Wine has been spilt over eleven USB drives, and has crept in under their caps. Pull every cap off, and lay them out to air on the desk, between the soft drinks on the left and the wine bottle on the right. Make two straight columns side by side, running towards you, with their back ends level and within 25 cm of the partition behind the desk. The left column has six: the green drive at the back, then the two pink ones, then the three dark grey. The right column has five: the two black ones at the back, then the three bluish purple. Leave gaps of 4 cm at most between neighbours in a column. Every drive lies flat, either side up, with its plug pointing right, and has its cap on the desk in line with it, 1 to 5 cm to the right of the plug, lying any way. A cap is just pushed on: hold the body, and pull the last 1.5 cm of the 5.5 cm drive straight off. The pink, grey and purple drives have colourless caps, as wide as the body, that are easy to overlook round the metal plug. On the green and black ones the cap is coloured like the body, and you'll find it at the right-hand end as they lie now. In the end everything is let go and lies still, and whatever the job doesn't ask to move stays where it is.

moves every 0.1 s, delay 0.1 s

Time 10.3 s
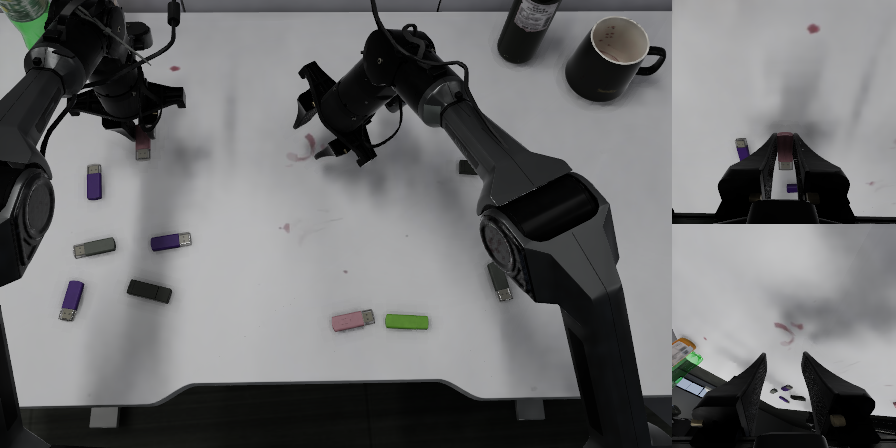C568 R492701366455589504555531422043 L433702368499600498599501514019

L521494501501474497490
L521494501501474498490
L521494501501474498490
L521495501500474498490
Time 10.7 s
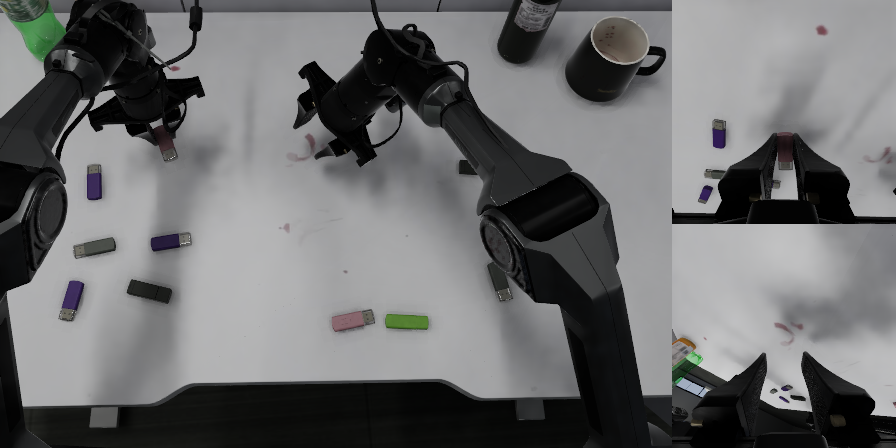C568 R492701366455589504555531422043 L440702367501600498591500541019

L520496501500474497490
L520497501500474497490
L520499499499474497490
R499501500498503500500 L520500499499474498490
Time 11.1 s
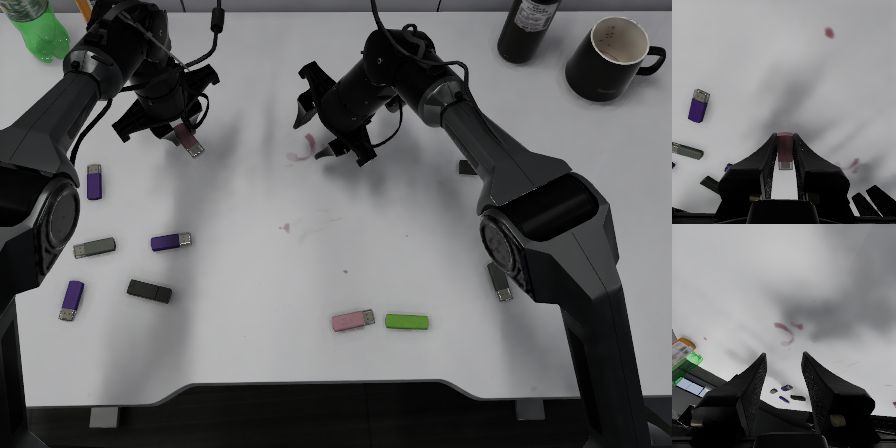C568 R492701366455589504555531422043 L446701366504600499576498565019

R498501500497506501500 L521500500499474498490
R497502499494510501500 L521500500499473498490
R496503499493513502500 L520500500499473497490
R495504499491515503500 L520500499498474497490
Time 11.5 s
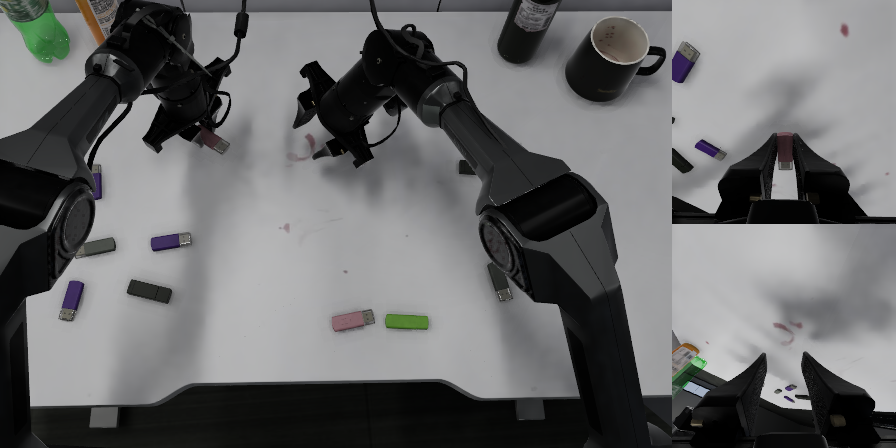C568 R492702366455589504549528417043 L453701365505600499555498584019

R494504500490517503500 L520500499498474497490
R493505500489518503500 L520500499498474497490
R493505501488519503500 L520500498498474497490
R493504501489519503500 L519502499498475497490
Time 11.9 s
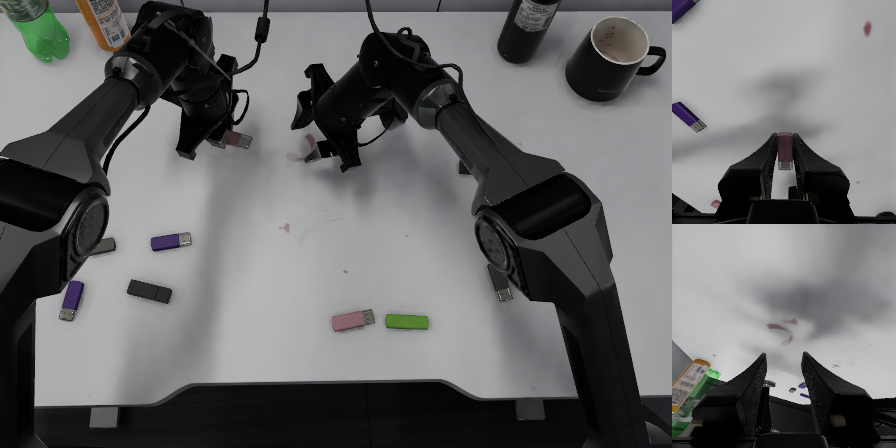C568 R490703366453588502531519407043 L460701364508600500529498596019

R493504500489519503500 L519503499498476498490
R492504500489518503500 L515509500498480498490
R491505501489517503500 L512514501498484498490
R488507501491514502500 L507521502499490499490
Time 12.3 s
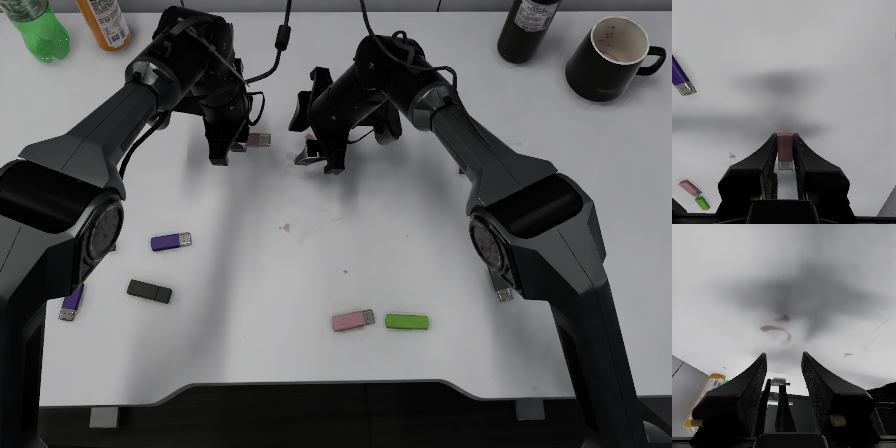C568 R489705365451587501511507401043 L465703362509600499505500600019

R487508501494510502500 L504523503500495499490
R487508500496507501500 L502521503
R491505500498504501500 L500515501
R492504501 L500509500
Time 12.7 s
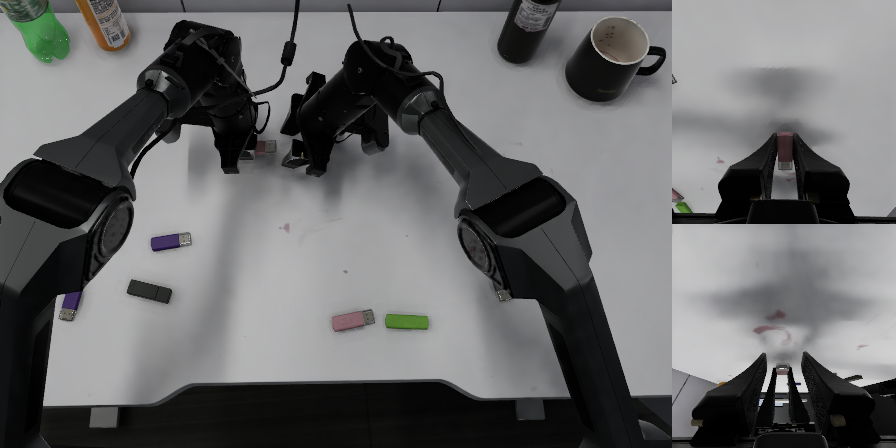C568 R485708365450587500500500400043 L467709362510599499500501600019

R492504502 L500504500
R491505502 L500503500
R492505501 L500503500
R492505500 L500503500
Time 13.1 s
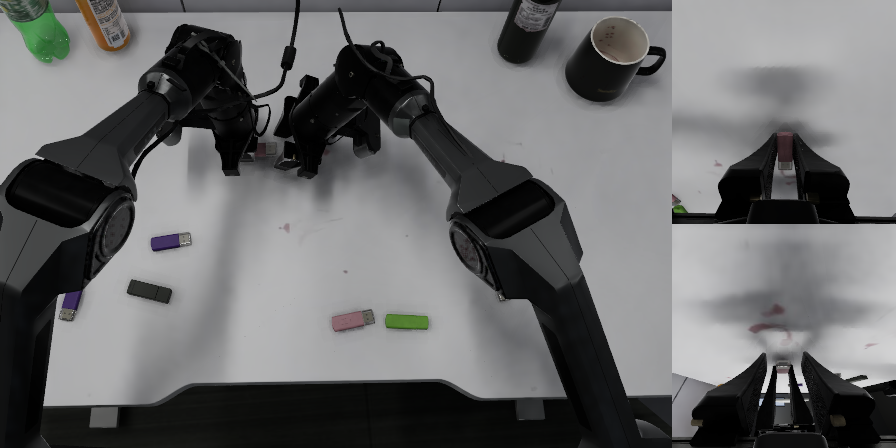C568 R482710365450587500499500400043 L467710362510599499500501600019

R493505501 L500503500
R493504502 L499503500
R496503502 L499502499
R499502501
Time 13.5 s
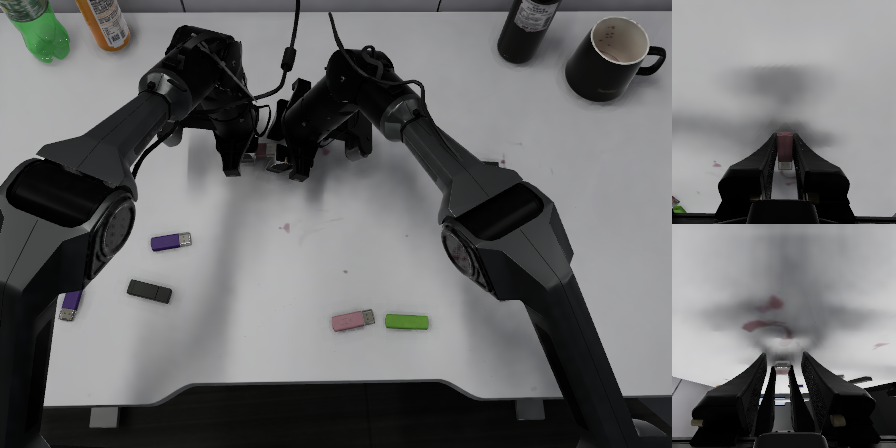C568 R480711365449586500499500400043 L467711362510599499500501600019

R500501501
hold
hold
R502501502500500499487
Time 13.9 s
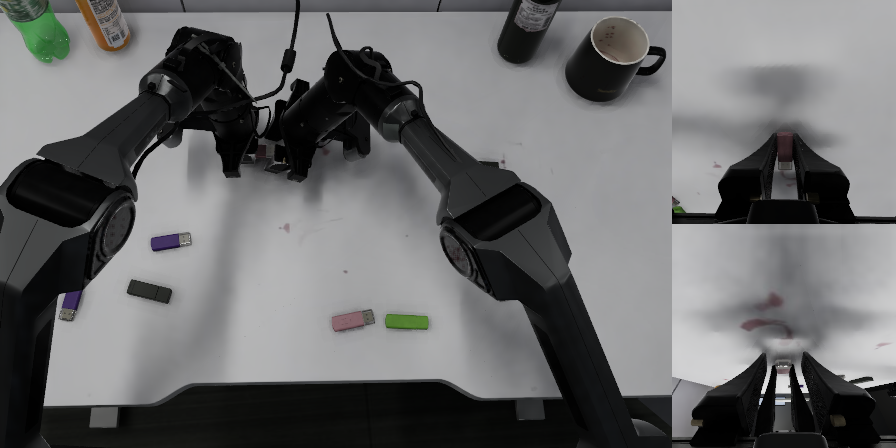C568 R479712365449586500499500400043 L467711362510599499499501600019

R502500502500500499487
R502500502501500499473
R503501501500500499479
R503501501500500499490
